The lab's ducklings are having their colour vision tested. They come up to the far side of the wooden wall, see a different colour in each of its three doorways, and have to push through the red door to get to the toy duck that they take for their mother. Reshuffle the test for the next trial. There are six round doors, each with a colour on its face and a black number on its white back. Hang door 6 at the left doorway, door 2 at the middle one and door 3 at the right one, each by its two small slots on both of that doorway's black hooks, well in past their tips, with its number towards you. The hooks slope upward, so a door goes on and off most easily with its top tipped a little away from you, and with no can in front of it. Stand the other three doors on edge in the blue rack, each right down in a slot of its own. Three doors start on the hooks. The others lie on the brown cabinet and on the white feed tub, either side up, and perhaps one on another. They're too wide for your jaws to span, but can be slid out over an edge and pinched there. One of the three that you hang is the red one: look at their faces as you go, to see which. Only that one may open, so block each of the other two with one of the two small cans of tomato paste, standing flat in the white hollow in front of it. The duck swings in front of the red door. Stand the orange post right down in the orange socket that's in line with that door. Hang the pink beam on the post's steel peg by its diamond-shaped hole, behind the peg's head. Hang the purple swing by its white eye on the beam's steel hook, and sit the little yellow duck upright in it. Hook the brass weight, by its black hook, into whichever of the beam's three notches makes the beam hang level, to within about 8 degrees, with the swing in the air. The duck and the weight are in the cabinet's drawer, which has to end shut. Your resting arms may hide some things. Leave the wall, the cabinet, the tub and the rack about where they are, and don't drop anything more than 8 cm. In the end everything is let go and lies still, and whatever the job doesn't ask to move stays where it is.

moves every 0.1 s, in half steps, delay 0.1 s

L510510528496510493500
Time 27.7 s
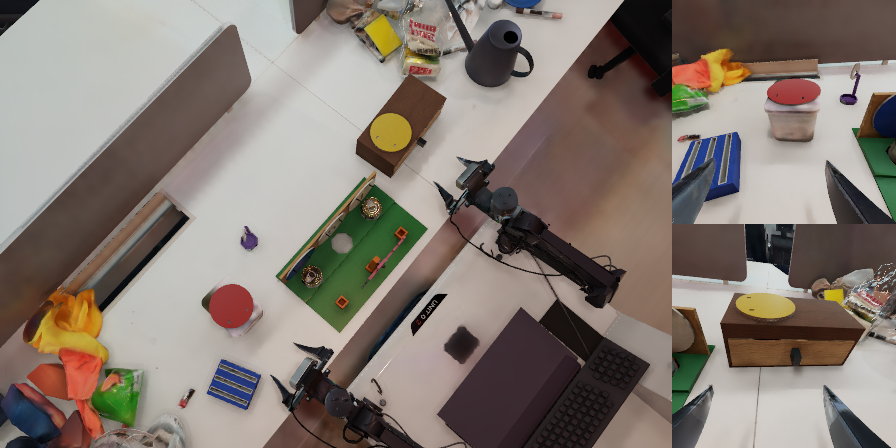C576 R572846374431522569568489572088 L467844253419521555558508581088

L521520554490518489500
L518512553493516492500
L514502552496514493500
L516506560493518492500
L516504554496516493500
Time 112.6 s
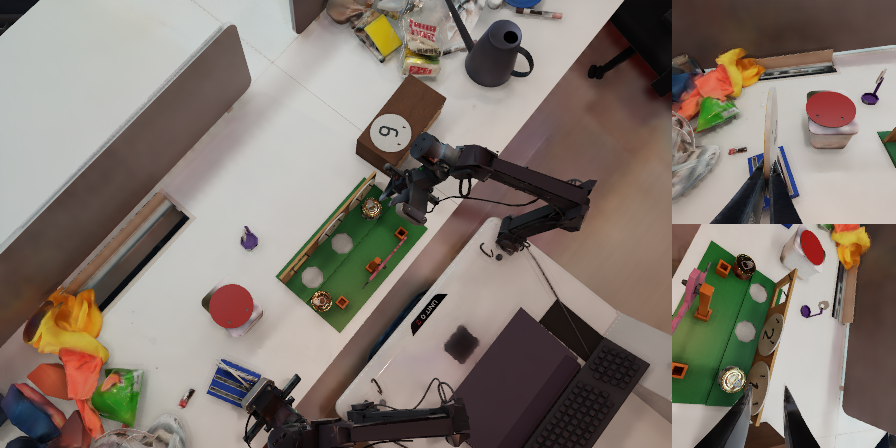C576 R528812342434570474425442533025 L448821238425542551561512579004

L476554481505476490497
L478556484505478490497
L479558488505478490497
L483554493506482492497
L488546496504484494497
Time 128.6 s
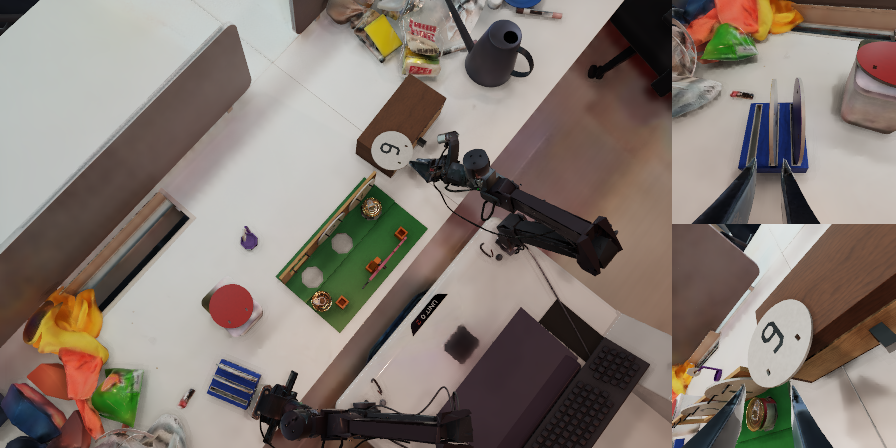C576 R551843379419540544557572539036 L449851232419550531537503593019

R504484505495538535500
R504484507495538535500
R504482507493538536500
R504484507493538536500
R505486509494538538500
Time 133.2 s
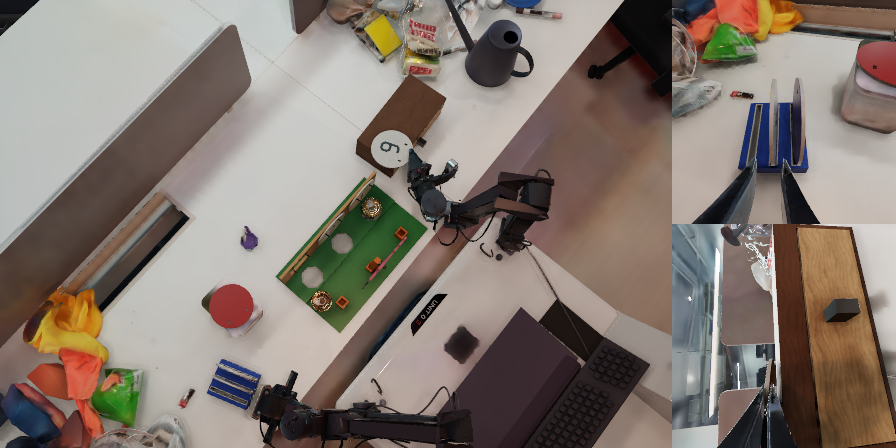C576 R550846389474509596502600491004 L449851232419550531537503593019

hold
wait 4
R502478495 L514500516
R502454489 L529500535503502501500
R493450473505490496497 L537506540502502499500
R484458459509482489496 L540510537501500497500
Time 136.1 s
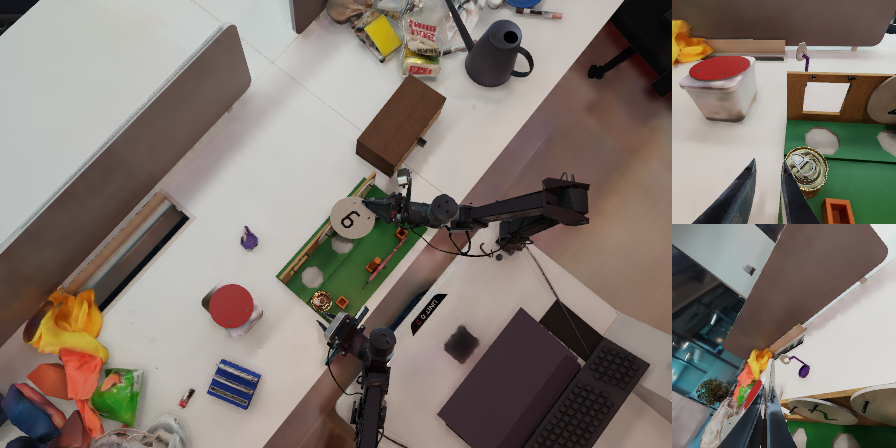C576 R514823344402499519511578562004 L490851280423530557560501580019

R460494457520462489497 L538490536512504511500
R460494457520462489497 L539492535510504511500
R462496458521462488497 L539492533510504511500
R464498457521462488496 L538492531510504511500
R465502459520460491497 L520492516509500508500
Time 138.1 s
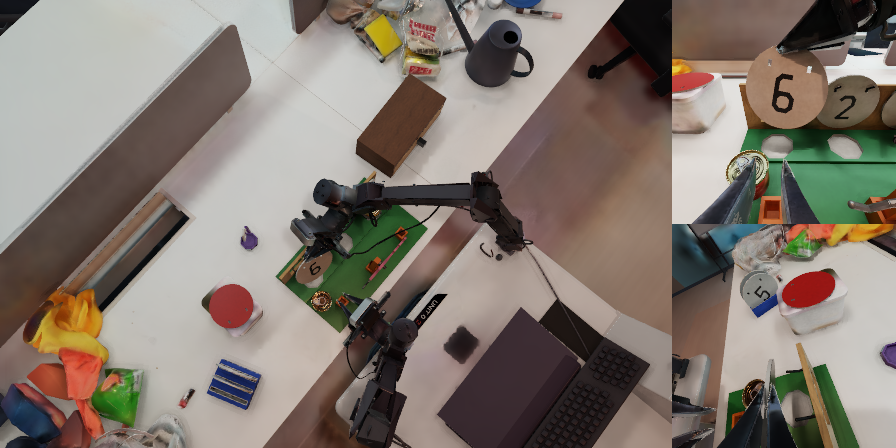C576 R481835310446549431439534572004 L502850291425517564565500576019

R495510479511478494496
R497514478511478494496
R504512480506482494496
R501508491503488497496
R497504499501494497496
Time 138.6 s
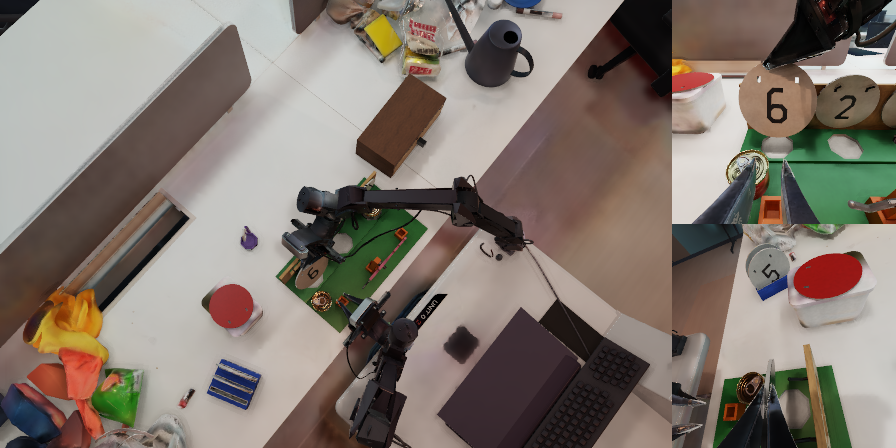C576 R479839306458556429430530565004 L502850291425517564565500576019

R496502501501496497496
R495502504
R495504504499496498496
R497502503
hold
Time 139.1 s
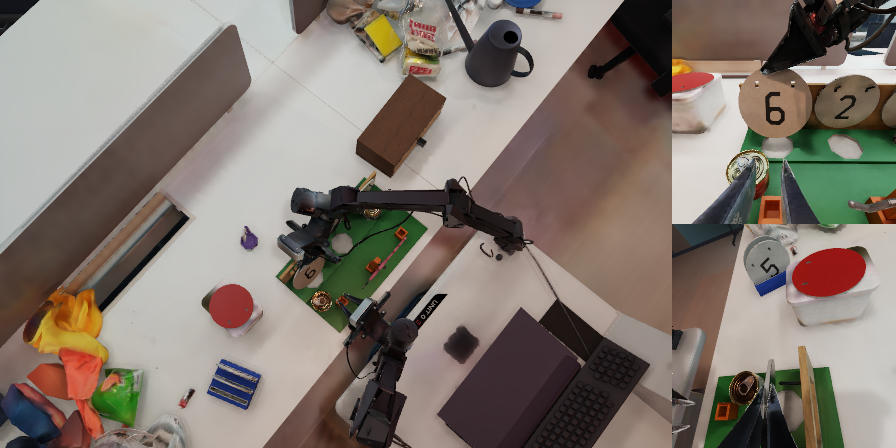C576 R477842306461558429428529563004 L502850291425517564565500576019

R504492499
R503490497
R505490496
R505492496
R504494499
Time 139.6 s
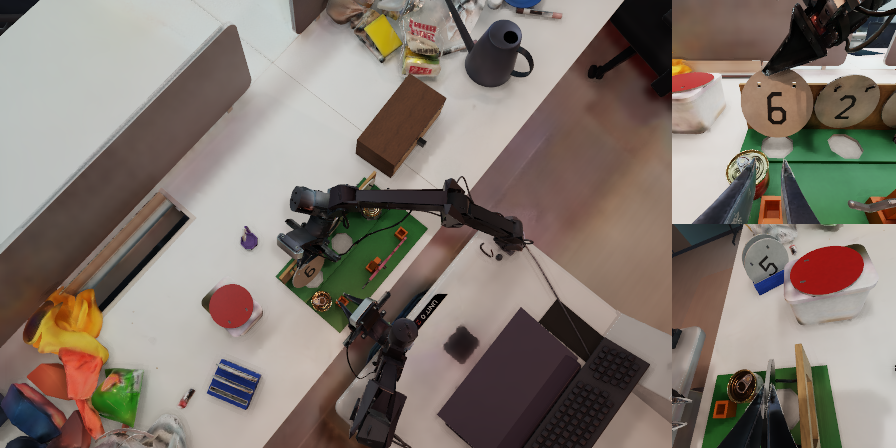C576 R477842307461558428429530563004 L502850291425517564565500576019

R502494499
R502496499
hold
hold
R496500501503498501496
R493504504504496505496
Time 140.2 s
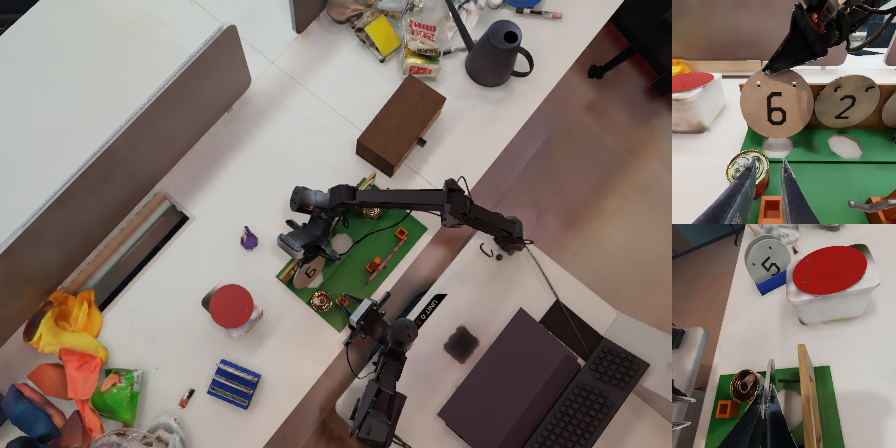C576 R477841307462557428428531562004 L502850291425517564565500576019

R494510506
R494518506
R491516505
R491514505
R495512504
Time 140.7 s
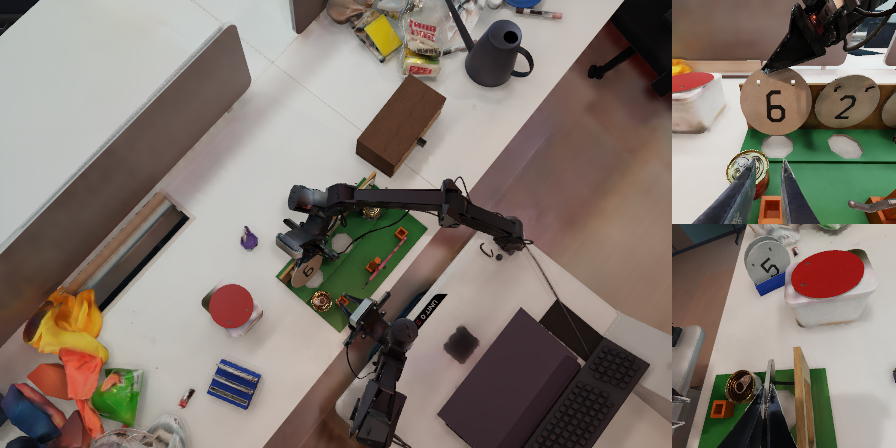C576 R476841307462557427427529561004 L502850291425517564565500576019

R496512506
R496510506
R496510506
R496510506
R496510506
R496510506
R496508506
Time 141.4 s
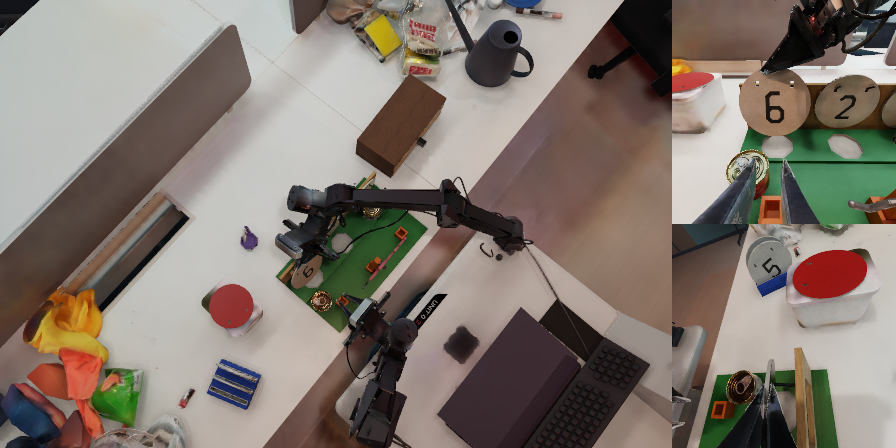C576 R476842307462557427426529561004 L502850291425517564565500576019

R496508506
R496508506
R496506506
R496506506
R498504505
R498504505
R502498499
R508492491
R511486488
R516476484
R511478490
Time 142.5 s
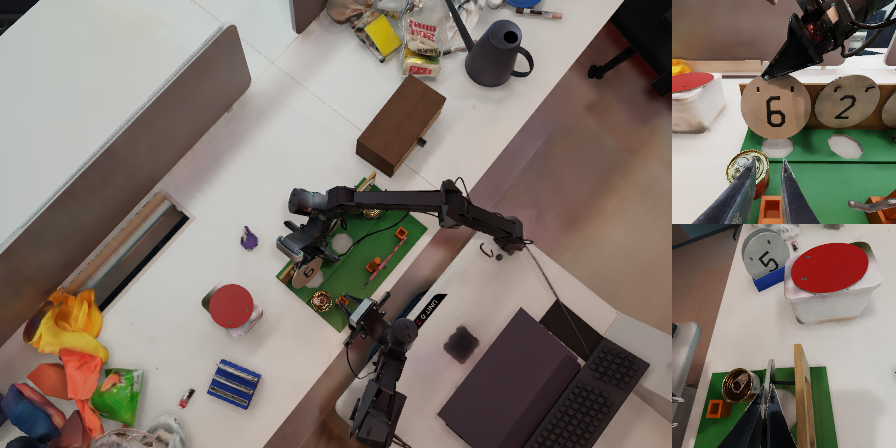C576 R476844307461560430427526563004 L502850291425517564565500576019

R508482493493498498496
R508482491492498496496
R509484489492498496496
R512488485492496494496
R514488485492496494496
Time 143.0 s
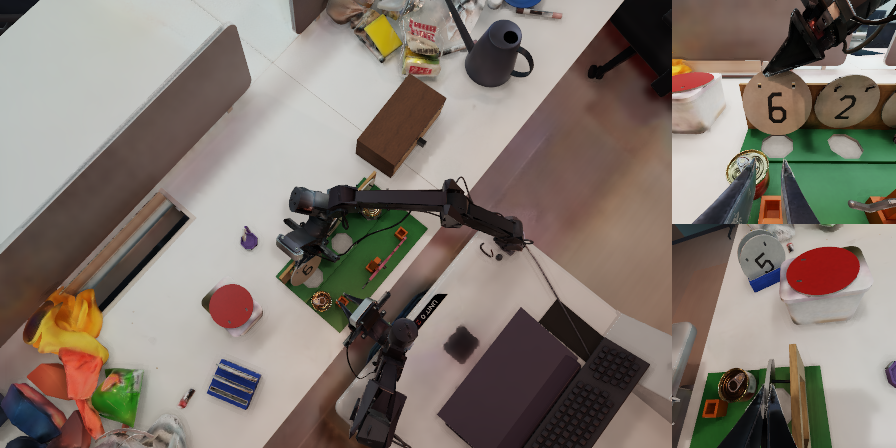C576 R475843308460560431427524564004 L502850291425517564565500576019

R514488485492496494496
R516488484490496495496
R514488485490496495496
R511490488492498496496
R504488492
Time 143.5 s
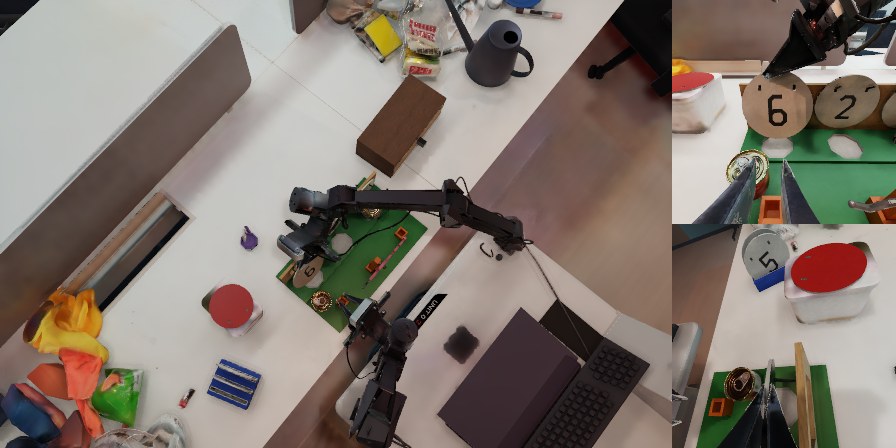C576 R477843307462559429427528562004 L502850291425517564565500576019

R501490496
R499492498
R499496498
hold
hold
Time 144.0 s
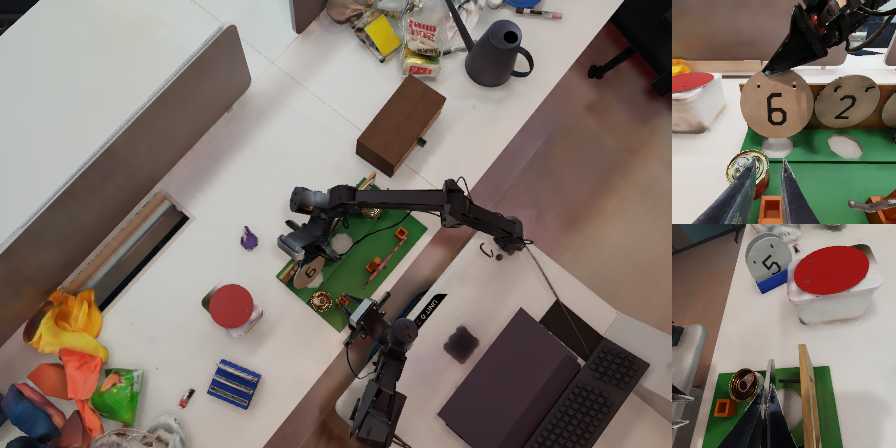C576 R477842307462558428427529562004 L502850291425517564565500576019

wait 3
R499502503
R496504506500498500496
R494506508
R494512508
R494520508
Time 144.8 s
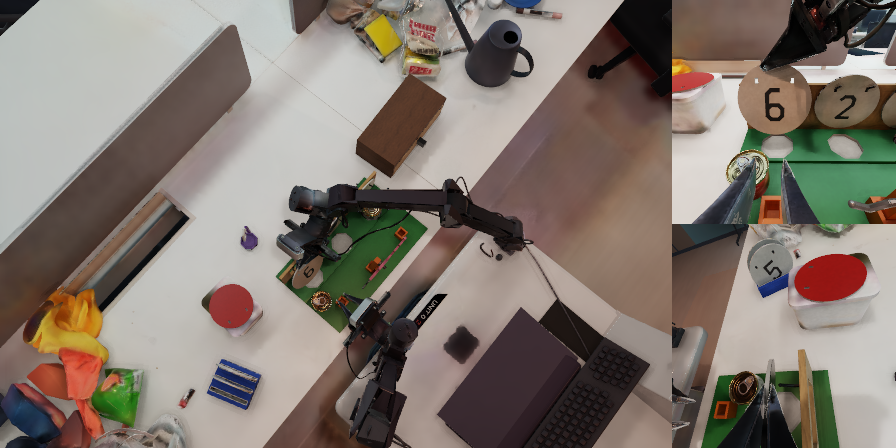C576 R476841307462557427426528561004 L502850291425517564565500576019

R494518508
R496514506
R498512505
R498512505
R498512505
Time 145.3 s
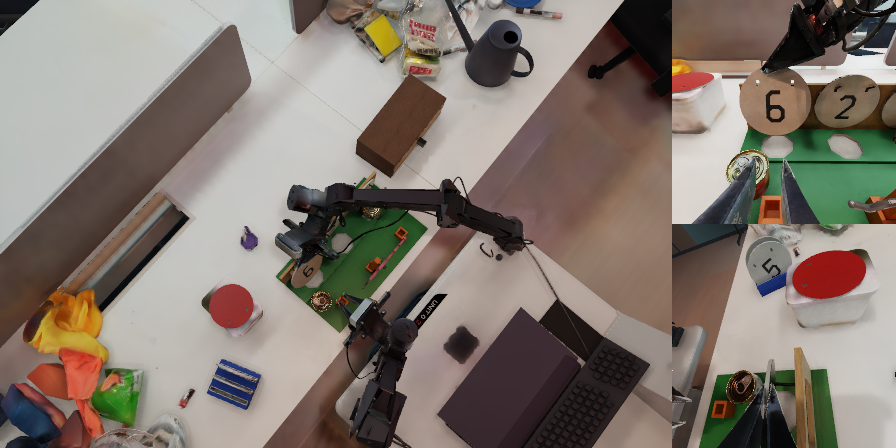C576 R476841307462557427426529561004 L502850291425517564565500576019

R498512505
R498512505
R498510505
R498508507
R496506506
R498504505
hold
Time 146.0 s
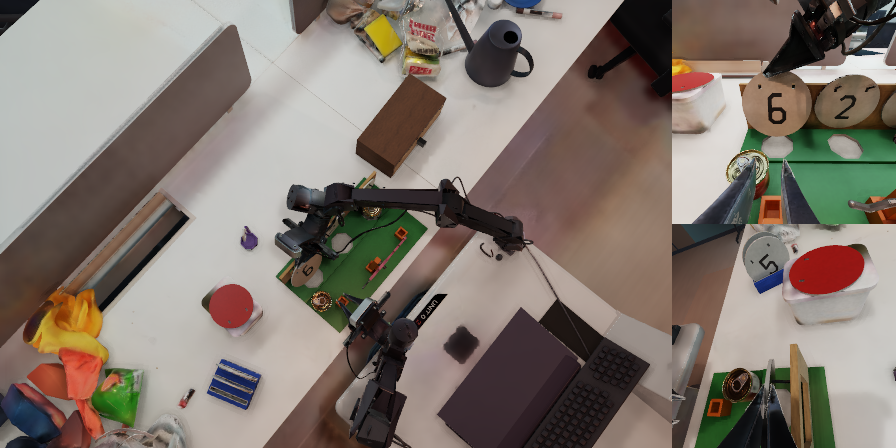C576 R475843308462558428426529561004 L502850291425517564565500576019

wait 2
R496502499507500508496
R490504501514500516496
R489504504514500516496
R492502501518500521496
R496500499524500528496
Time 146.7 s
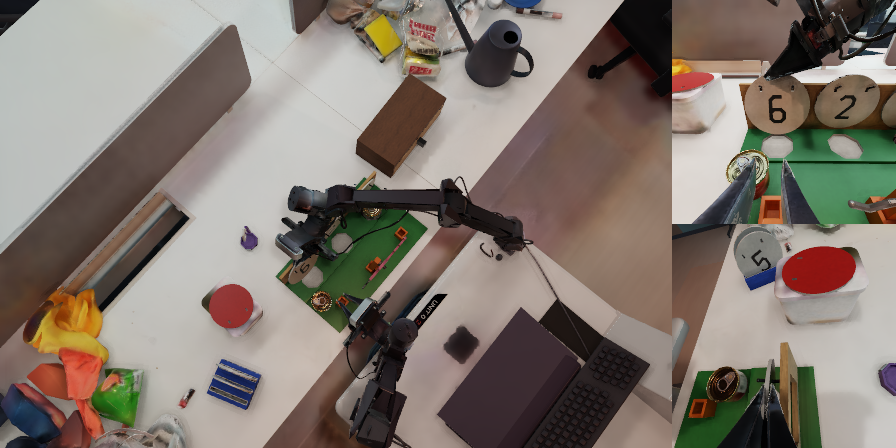C576 R474845309458559432425519563004 L502850291425517564565500576019

R496500499520500521496
R496500499510500509496
hold
hold
hold
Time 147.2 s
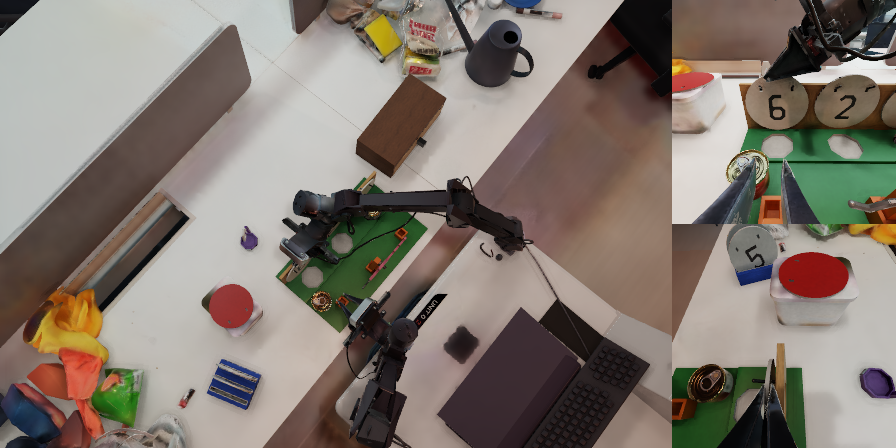C576 R473845309452561437423505564004 L502850291425517564565500576019

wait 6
R500498500500500500515
R500498500500500500515
R500498500500500500511
hold
hold
hold
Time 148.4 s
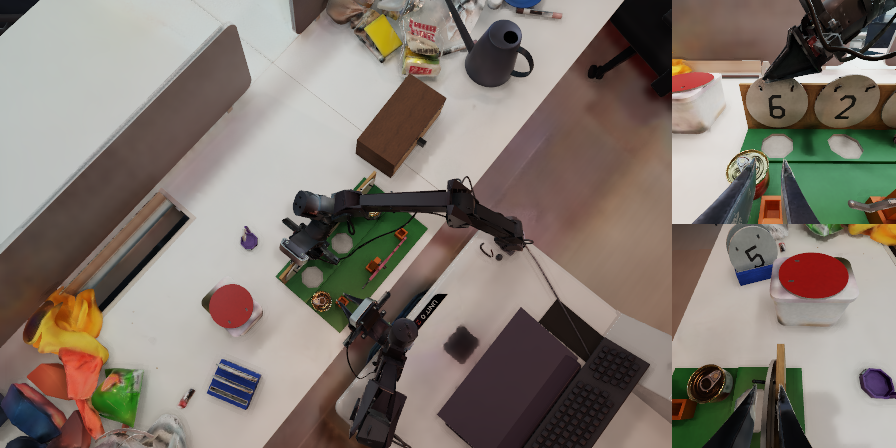C576 R473845309452561437423505564017 L502850291425517564565500576019

hold
R511486515 L515488493498502501500
R523472530 L527476487
R541458520 L532470481497502503500
R549454502 L533474478493502504500
R559448469497498497500 L540464482491504505500
R563444449 L548454486489506506500
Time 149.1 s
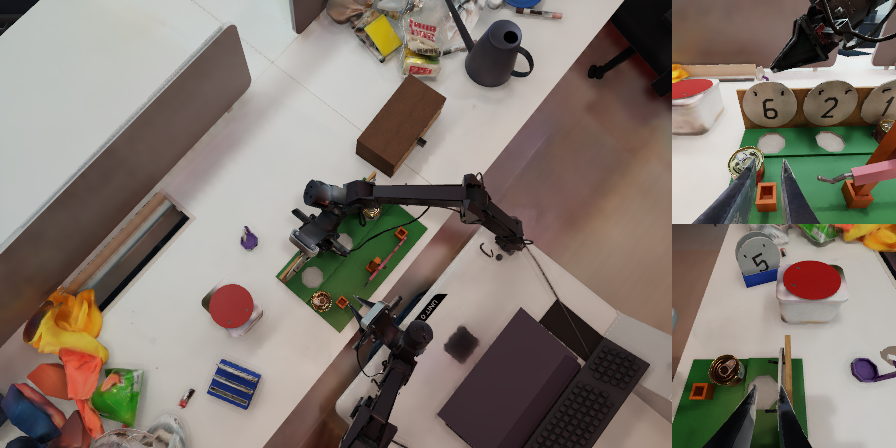C576 R482834311451561438423504564017 L512843288429517568569502572019

R540468463 L548452498489506506511
R515494489 L542452511487506506511
R502514506500504494500 L537456517489506506506
R498514507 L532460531491506503500
R499512503 L527464548490508501500
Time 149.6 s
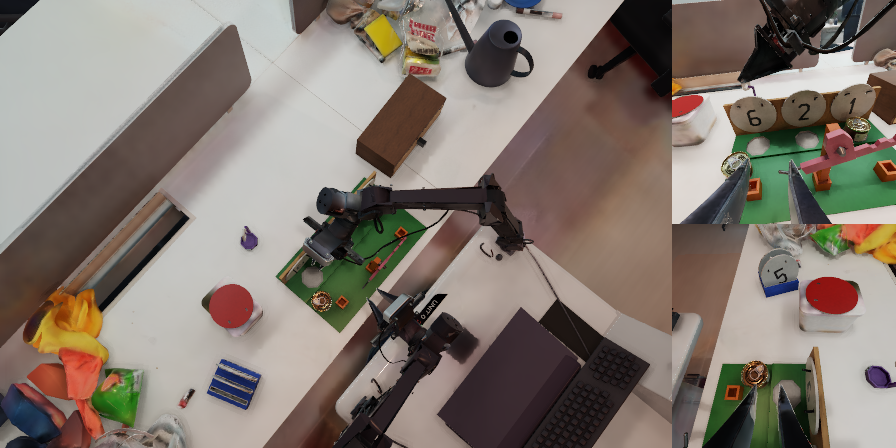C576 R488829306452560437423504563017 L522832291432520571573508568030

R499510503 L517476537492506501500
R499510503 L514480540494504502509
R499508503 L512484547492504503508
R498506501 L512482559495504498507
L510482562495504498500
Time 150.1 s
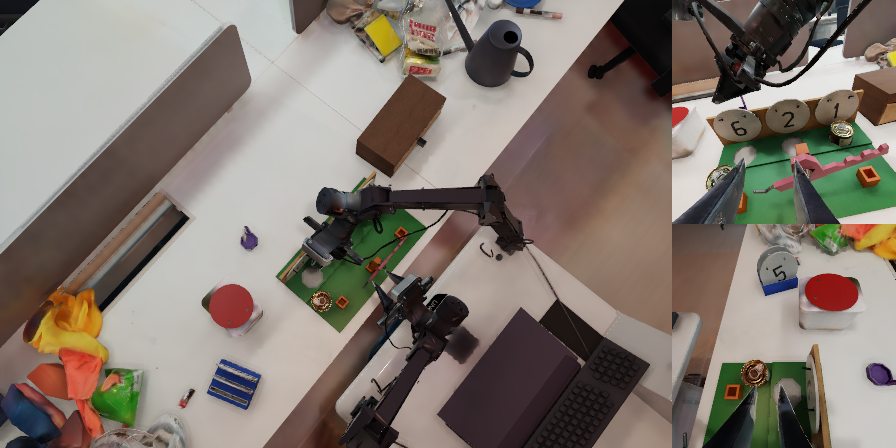C576 R487830306452561437423505564017 L526827303435525571575512565038

L506488561495504498507
L504490562495504498506
L502492563494502496511
L502494563496502495509
L500500561496500495505
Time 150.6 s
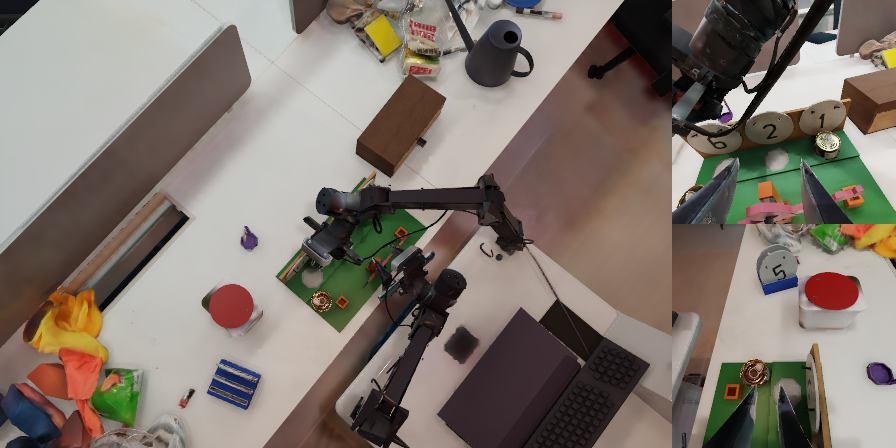C576 R487830306452561437423506564017 L527826316436529571576512564051

L500504561494500496500
L499504559496500493508
L498508558495498491508
L497512558495496491505
L496516556495496491500
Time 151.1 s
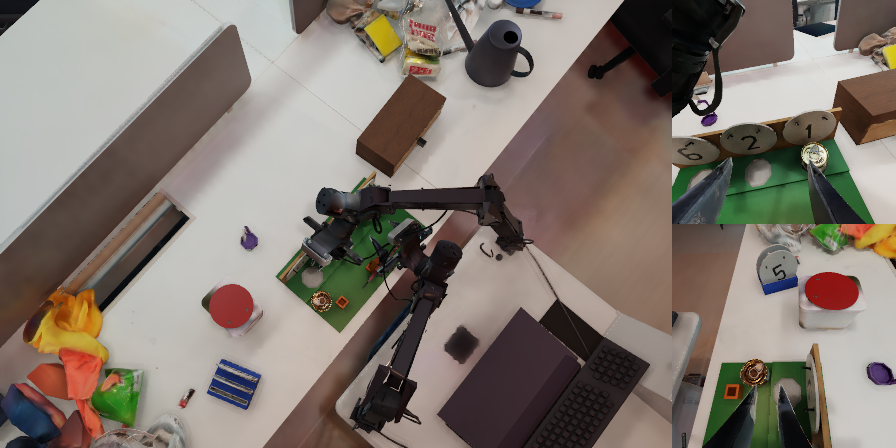C576 R487830306452561437423506564017 L527828332436536568575511565061

L495520554495496491508
L497520554496494489508
L498526551496492489500
L497530547495492487500
L500536542494490487507
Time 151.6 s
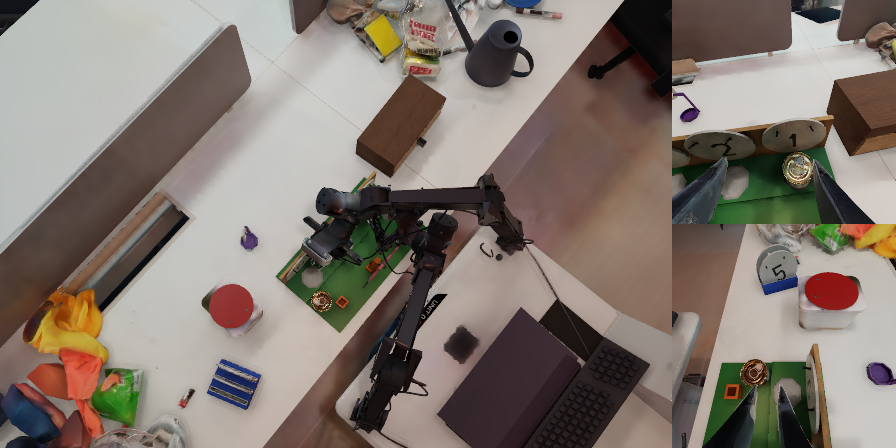C576 R487830306452561437423506564017 L526835345436543563572508568069

L501538540495488485506
L502546531495486485500
L502552525494484483500
L507554515494482483500
L509556508494480483500
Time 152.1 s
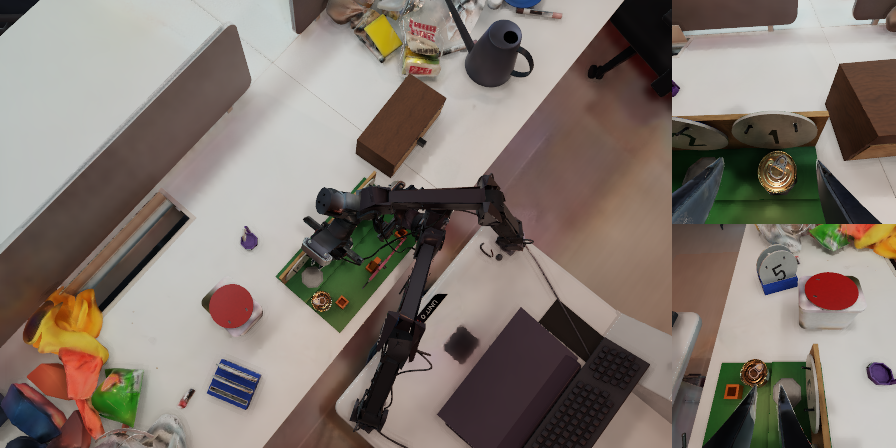C576 R487830306452561437423506564017 L527846354435554553565503576074

L509552497495480485500
L509544490496484489500
L511532490497486491500
L509514495500492494500
L506512494498494494500
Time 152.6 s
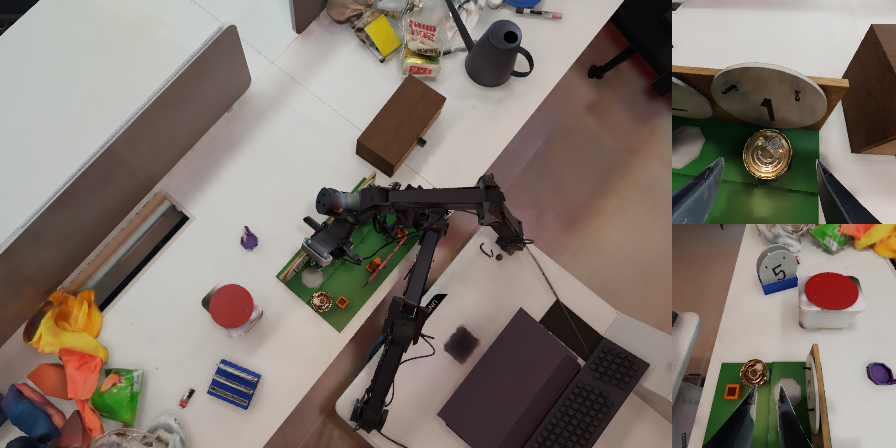C576 R487830306452561437423506564017 L529857353434561544555501583074

L504512494501494496500
L504516492499494496500
L504514492499494496500
L504512494497494497500
L504510494499494496500
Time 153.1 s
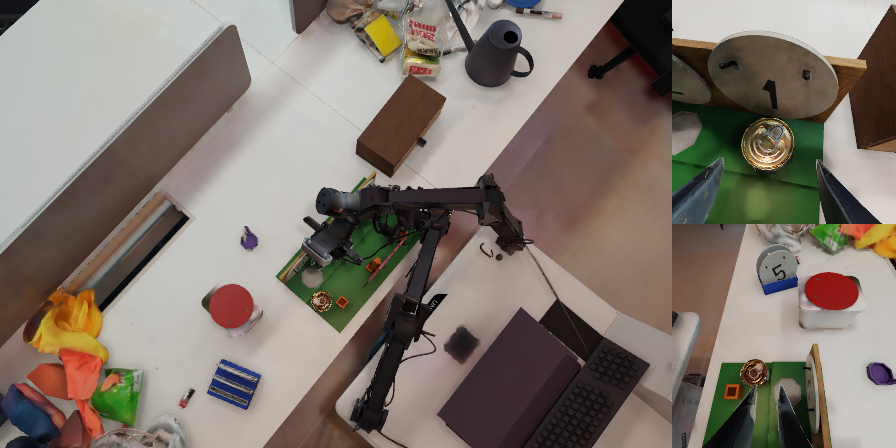C576 R487830306452561437423506564017 L530860352434563541552499585074

L506512492499496496500
L504506494
L501502496
hold
hold
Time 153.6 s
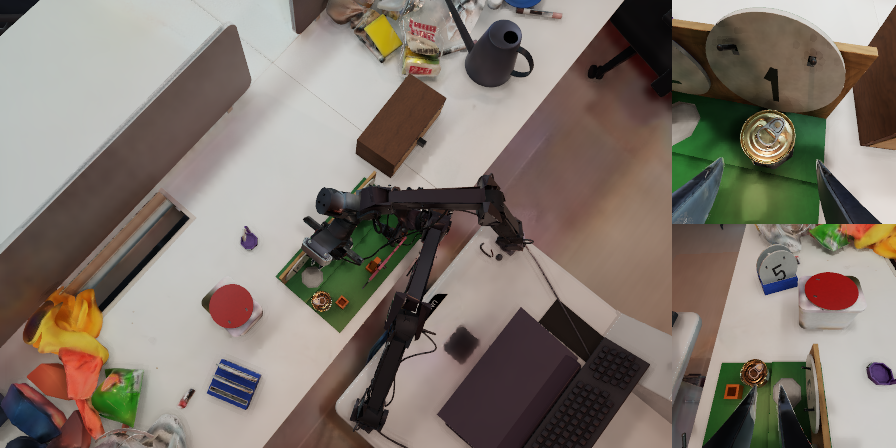C576 R487830306452561437423506564017 L531862352434564539550498587074

hold
hold
hold
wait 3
L487508506
L477518512
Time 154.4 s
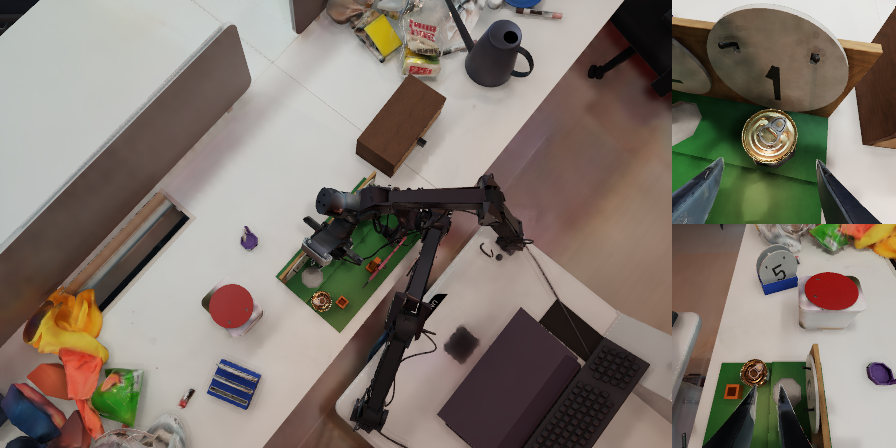C576 R487830306452561437423506564017 L531863351434564539550499587074

L472520516
L476518517
L487514511
L492514509
L492514509
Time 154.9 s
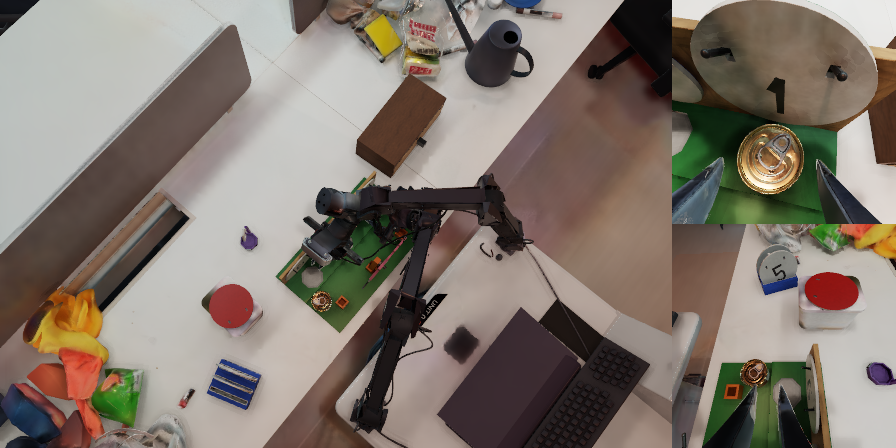C576 R487830306452561437423506564017 L526866353434564539549498587074

L489514510
L489516510
L492512507
L494512506
L494512506
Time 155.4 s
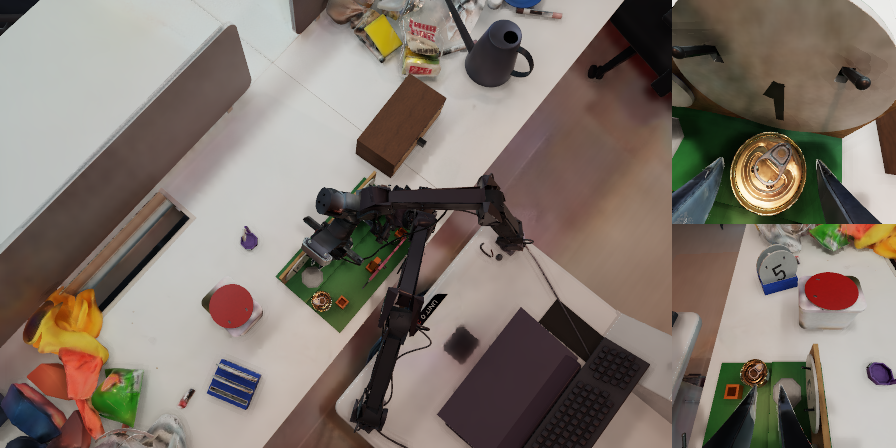C576 R487830306452561437423506564017 L524868355434564539549498587074

L496510506
L497508503
L499506503
L499506503
L499504504498502501460
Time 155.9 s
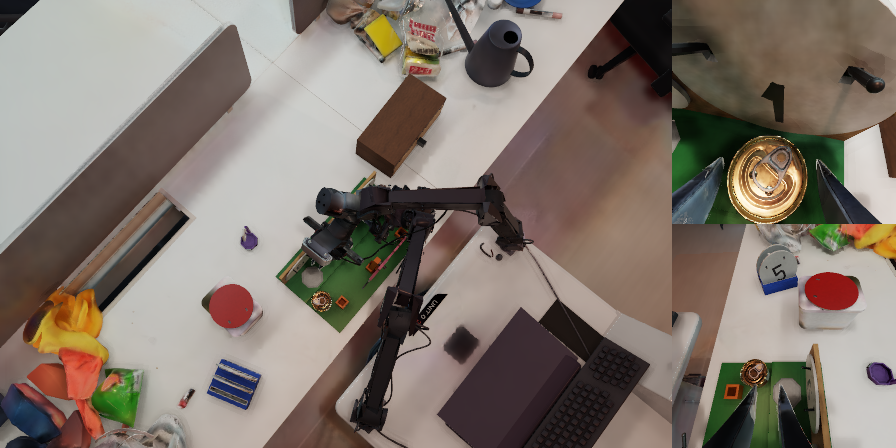C576 R487830306452561437423506564017 L523868355434564539550498587074

L499504503498502501460
L501502502498500501460
L501502502500500500460
L500502500500500500460
L500500500500500500460
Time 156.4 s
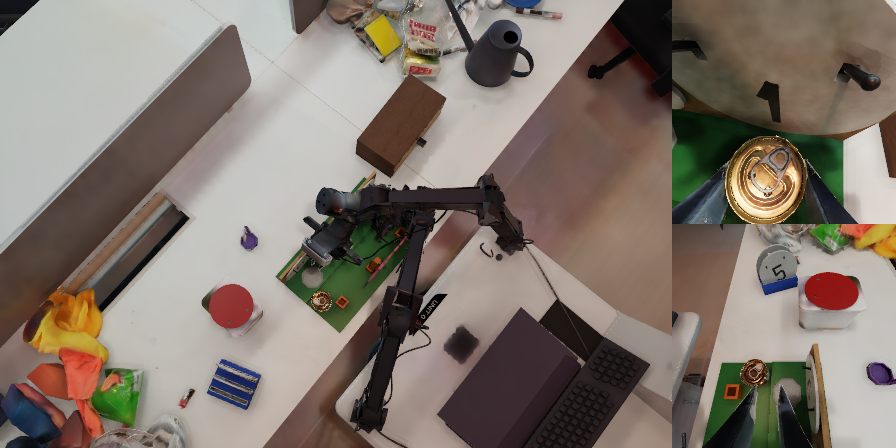C576 R487830306452561437423506564017 L523869356434564539550499587053

hold
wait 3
R520496523497504497500
R539492546494510494500
R550484559491514492500
R550476553491514492500
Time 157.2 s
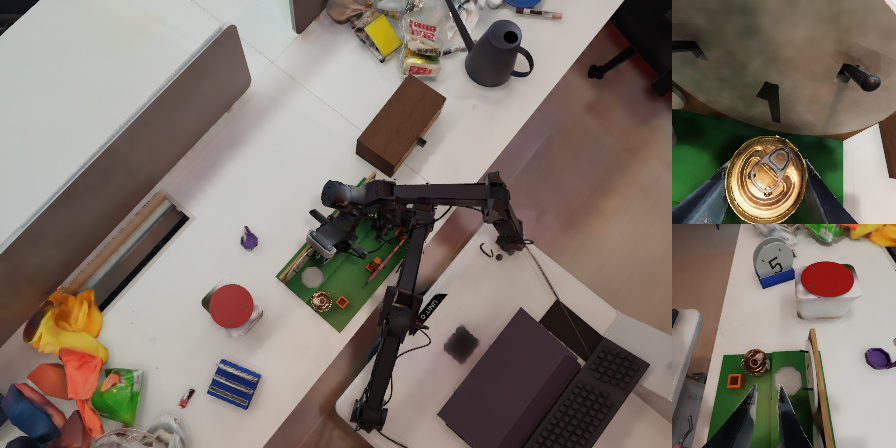C576 R492829314450562439428510569017 L523869356434564539550499587053

R552480548493514492500
R554484547492514490500
R555484549493514492500
R553486552495516491500
R555486549495516491500
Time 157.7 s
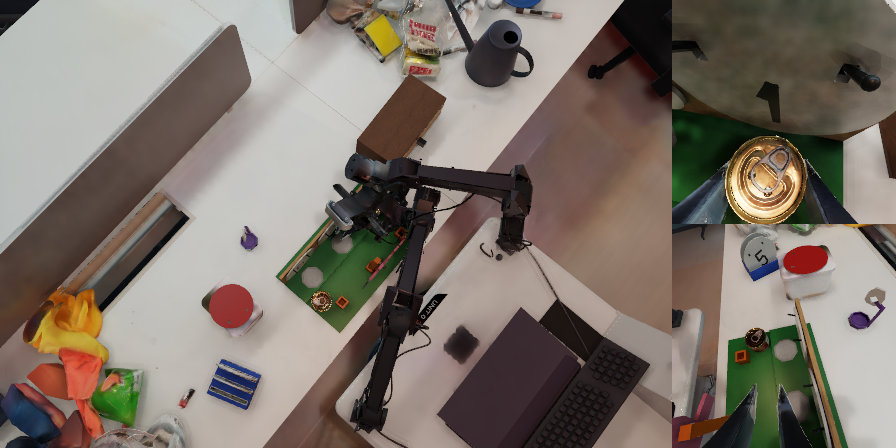C576 R503826326447563443437516576017 L523869356434564539550499587053

R554486547495516491500
R556486546497518491505
R556486546497520491505
R557488548499520490500
R557492550501522489500
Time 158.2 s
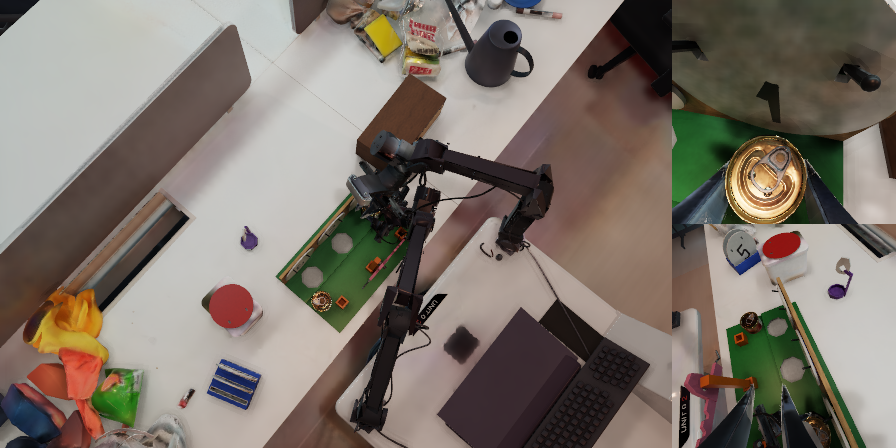C576 R515822339442565451451521585022 L523869356434564539550499587053

R559494550502524489500
R557494548503524490500
R557496550503526490500
R559498550503526490500
R561498549505528490506
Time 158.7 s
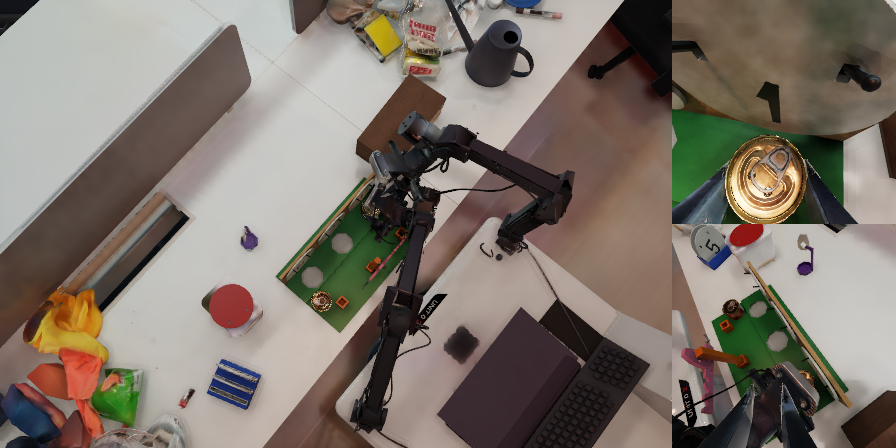C576 R528819351438570465471521593022 L523869355434564539550499587053

R560498547505530490506
R560500547506530492500
R560502547506532492500
R560504547506534492500
R560504547508534493500
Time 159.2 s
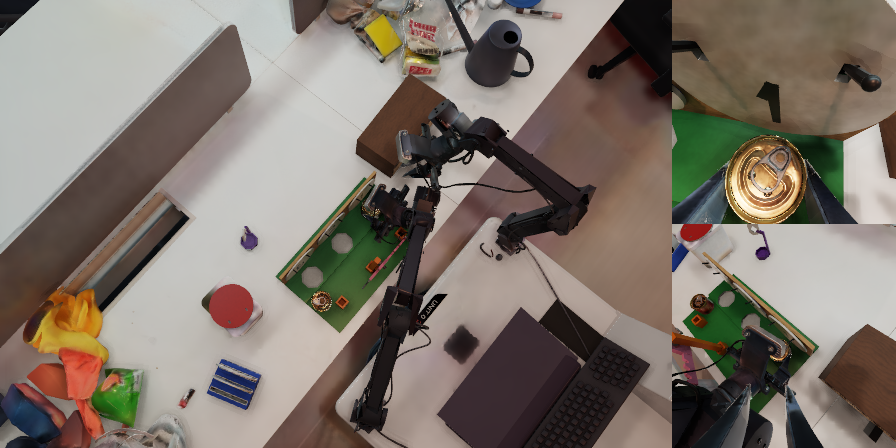C576 R542818364436575484496517598028 L523869355434564539550499587053

R561506549509536495500 L499488498
R559506550509536495500 L499474498
R558508552509538497500 L502450493499500498490
R558510552511538496500 L505426490501502496490
R556510546512536498500 L506406481502504495490
